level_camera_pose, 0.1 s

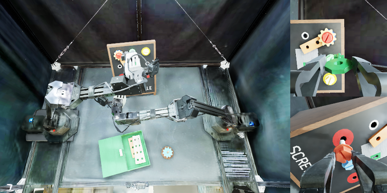R -128 803 466, -5 21 98, 22 -95 22, 23. L -91 597 484, -32 41 86, -4 -91 42, 40. Camera 962, 0 90 44, 100 0 0
R468701366495521598522405522023 L477649371468541586496409542040

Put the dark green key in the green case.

R469698368496522597524405523000 L478650371468540586497409542000
